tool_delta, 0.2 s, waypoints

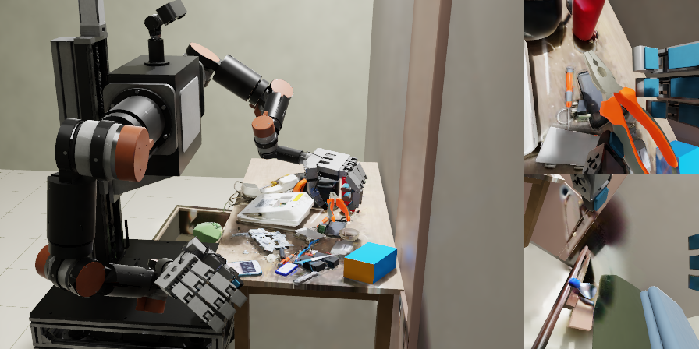R -69 752 1249, 75 66 -7, 9 1 100, 141, tips -101 -35 149, -163 -200 128, -135 -219 124, -106 -237 123. L 232 754 1794, 12 98 13, 99 -12 1, 28, tips -102 61 138, -106 126 140, -64 116 124, -31 117 105. Camera 864, 0 34 94, 100 0 0

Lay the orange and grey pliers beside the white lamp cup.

R500500500500500500499t500500500i500500500m500500500r500500500 L505512503500500497498t499500500i500501500m500500500r500500500
